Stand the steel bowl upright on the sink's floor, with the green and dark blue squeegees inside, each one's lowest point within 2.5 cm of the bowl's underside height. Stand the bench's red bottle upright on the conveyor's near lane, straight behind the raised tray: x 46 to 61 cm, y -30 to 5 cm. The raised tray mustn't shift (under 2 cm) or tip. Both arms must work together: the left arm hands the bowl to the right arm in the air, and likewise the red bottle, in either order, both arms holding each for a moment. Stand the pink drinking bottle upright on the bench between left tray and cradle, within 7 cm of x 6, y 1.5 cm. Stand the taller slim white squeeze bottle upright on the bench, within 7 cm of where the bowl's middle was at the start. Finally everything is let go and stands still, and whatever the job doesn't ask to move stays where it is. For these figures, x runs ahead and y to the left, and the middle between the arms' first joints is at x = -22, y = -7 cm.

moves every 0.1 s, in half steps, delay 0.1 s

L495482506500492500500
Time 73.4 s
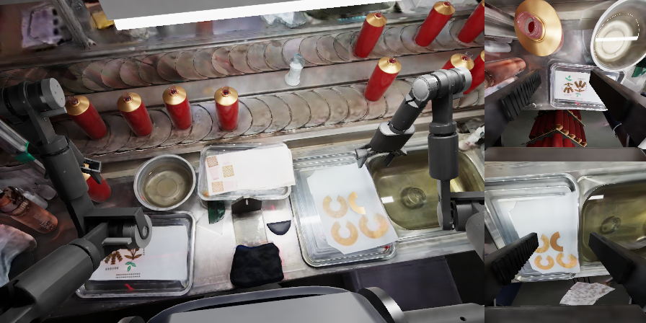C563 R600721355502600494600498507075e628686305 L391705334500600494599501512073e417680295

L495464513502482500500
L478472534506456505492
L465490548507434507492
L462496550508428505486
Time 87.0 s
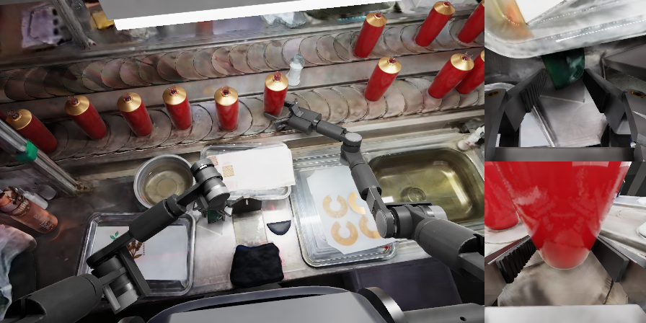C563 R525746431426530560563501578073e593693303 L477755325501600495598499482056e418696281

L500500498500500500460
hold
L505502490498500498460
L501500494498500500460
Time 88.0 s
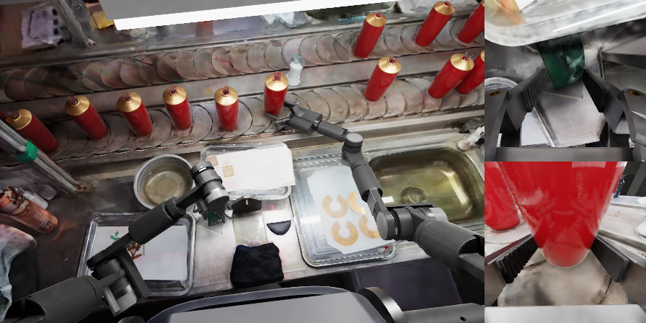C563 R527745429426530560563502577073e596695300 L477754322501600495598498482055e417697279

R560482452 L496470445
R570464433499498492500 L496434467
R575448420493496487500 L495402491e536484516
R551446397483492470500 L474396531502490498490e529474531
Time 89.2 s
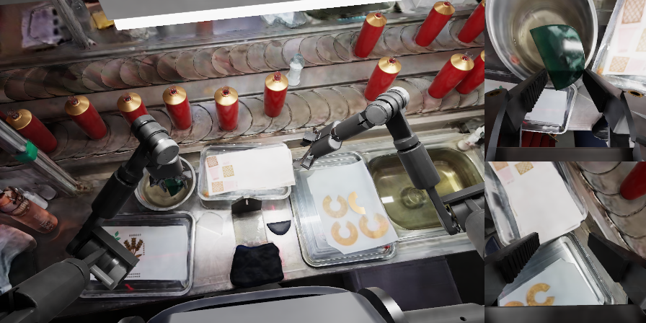C563 R544727364465593513536501593073e627686305 L445732343501600499598500521055e406689289

R473484378489468469495 L442532536500488502490
R475488375491468473490 L470518517
R471488374492470477494e443488522 L489504505
R467512380494470479491e447498510
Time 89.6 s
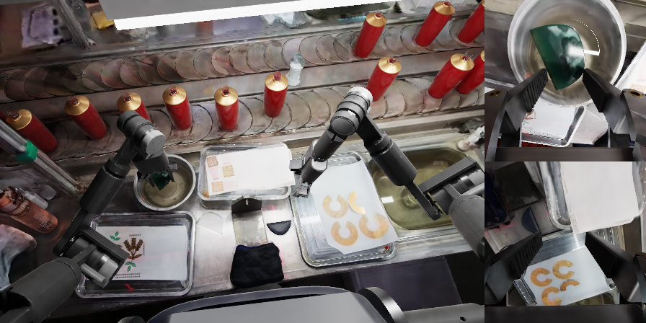C563 R541725338488599499514503599064e615682312 L435738349500600499596501529055e400689288

R466534386494468481494 Le488496503
R463570412495472489500 Le485494504
R460596439498476496500 L496500502
R472588459498484496500
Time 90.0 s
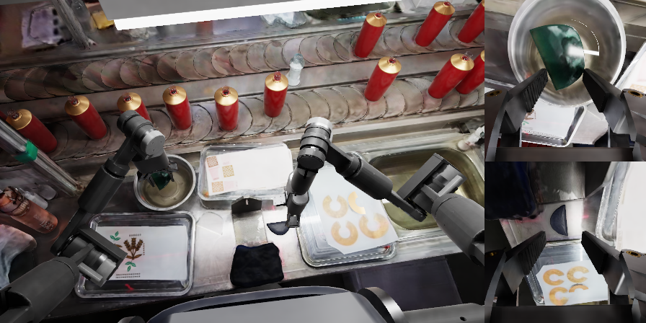C563 R533734318499600495493504600056e606684311 L435737350500600499596501529055e398688289

R481566472498490498500
R491532487e502500498
R499510494e505492507
hold
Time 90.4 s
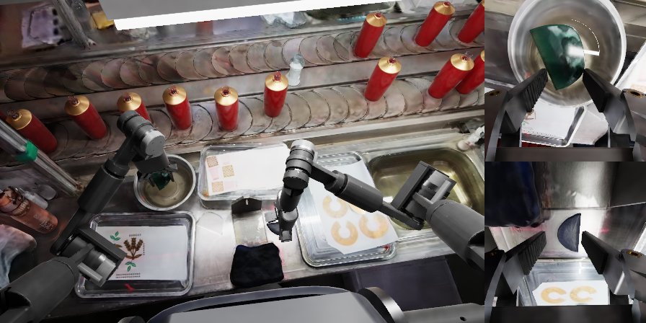C563 R529746312500600494487506599056e605688307 L435738350500600499596501529055e398688289

hold
hold
R505516507 L502522498
R509534513 L502544496
R509534509 L501562494
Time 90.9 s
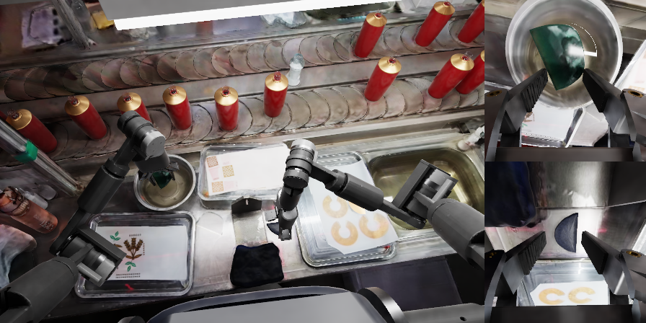C563 R530747314500600495487505599056e606687308 L436739351500600500596500529055e398689288

R506528501 L501572492
R502522498 L501564490
R502520498e510494505 L499554490
R500512498e507492507 L499530494
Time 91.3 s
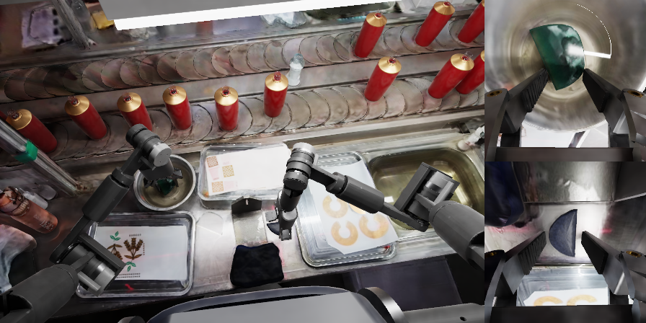C563 R530753314500600494487505599056e607688306 L436752350500600500596500529055e397692284

R504504502 L498510496
hold
hold
L500502500500500500514
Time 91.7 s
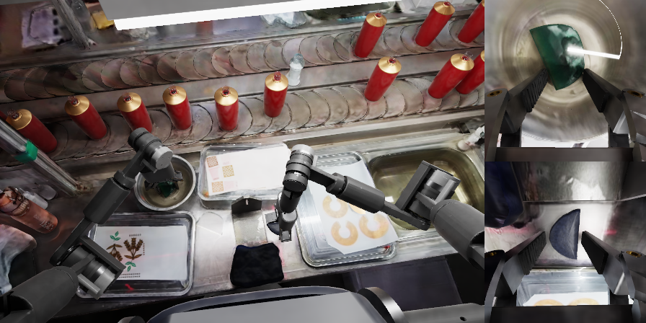C563 R531754314500600494487506599056e608688307 L436755349500600500596500529055e397693283

R500500500504500500500 L500500500500500500513
R500498500 L492478501500500500513
R502496500 L484456502502500500507
R500496502500500500492e501488512 L471428505
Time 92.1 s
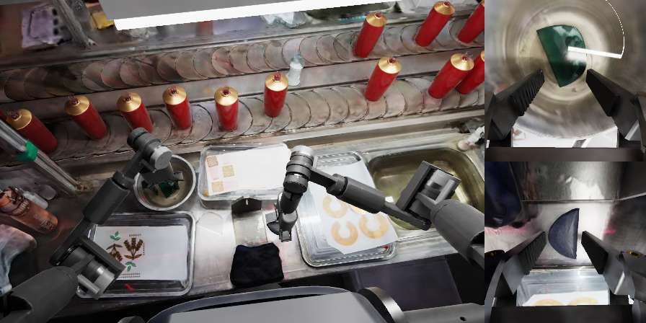C563 R531754315500600496487504599056e608688307 L435753348499600499596501529065e396693283

R500498500500500500492e502486514 L461408506
R502498502502498498490 L443416504506500483495
L426432498512498467495
R498498502502500500460 L413476488517494456484e423540411
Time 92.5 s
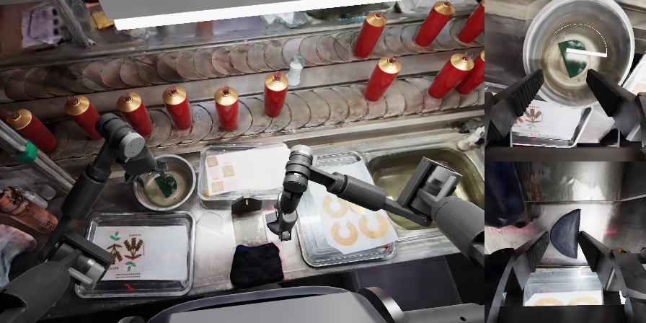C563 R531753314500600495486505599047e609686309 L426735349509600502596491528064e389691283

R498498500500500500460 L416518479518494446488e433556374
R500500500500500500460 L432530475511494455488
R500500500502500500460e507490509 L448524480507494471500
R500500500502500500460e507490509 L473514489504496486500
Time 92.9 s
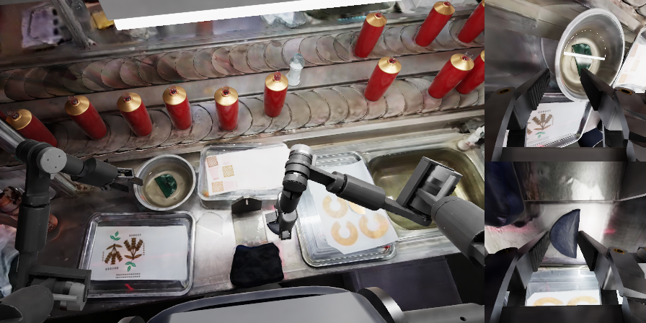C563 R531753314501600495486505599045e608686309 L412736346541590514587457526047e376699264

L489506495
hold
hold
hold
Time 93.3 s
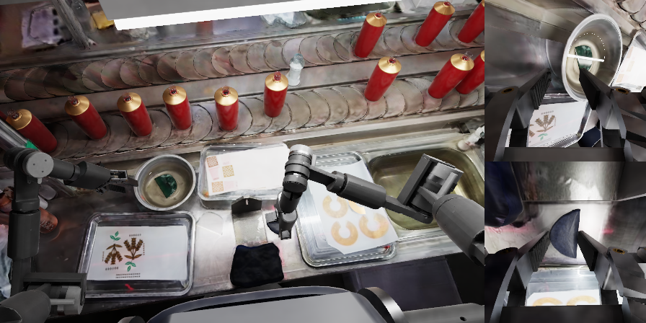C563 R531753315501600496486504599045e609684310 L410737345544589515585454526046e375700261

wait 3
R502474502500510500490 L506516503
R502448504500520500490 L513530505
R499416512500530502490 L520540502498502500494
R501396512500538502490 L522542502498502500494
R499412512502530502490 L520538502498500500494e529514495
